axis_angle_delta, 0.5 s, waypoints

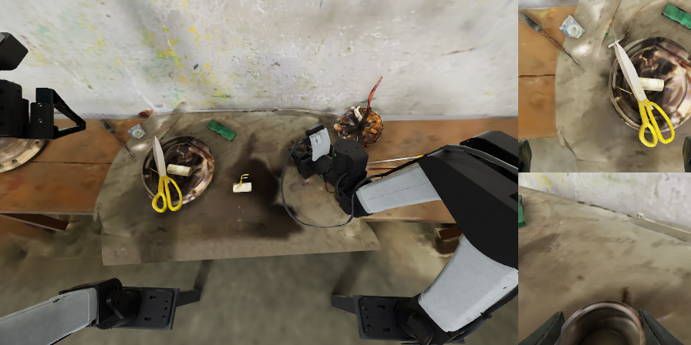R 417 -94 42, 77 53 -35, 57 -82 -1, 47. L 274 357 310, 49 2 -87, 0 -100 -2, 98. Camera 58 1 555, 47 4 -88, 3 -100 -2

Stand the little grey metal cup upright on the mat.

right position: -0.1 0.1 -0.1; rotation: 0.56 -0.79 -0.26 2.0; gripper: 4.1
left position: 0.0 0.0 0.0
